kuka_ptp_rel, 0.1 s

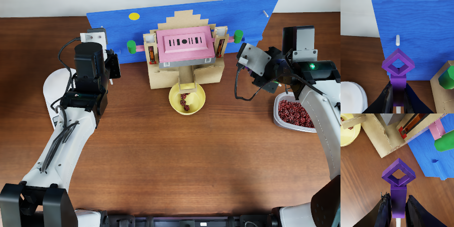R joints 2 93 79 -44 -13 -61, 415 -190 196, 52 25 -82, 82 -42 39, 14. L joints -6 86 60 -4 -10 -4, 460 232 220, 86 9 -51, 11 -99 0, 13. Camera 29 38 895, 35 1 -94, -1 -100 -1

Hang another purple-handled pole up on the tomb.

R: PTP_REL {A1 -0.91, A2 -0.58, A3 -2.13, A4 5.55, A5 0.67, A6 7.46}
R: GRIP(0.0)
L: PTP_REL {A1 0.04, A2 -0.06, A3 0.03, A4 0.00, A5 0.04, A6 0.03}
L: GRIP(0.0)
